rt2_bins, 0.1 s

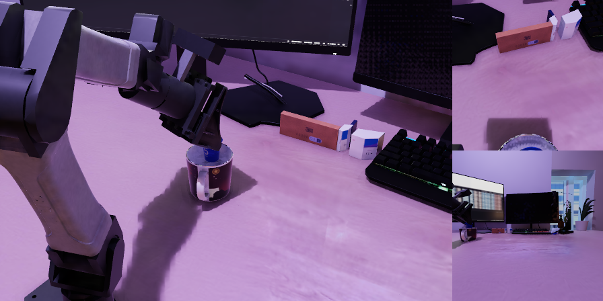R 320 41 105, 76 -24 -60, -28 -96 3, 36. Camera -336 -441 611, 70 47 -54, 56 -83 0

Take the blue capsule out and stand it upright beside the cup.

0 130 141 134 131 123 127 153
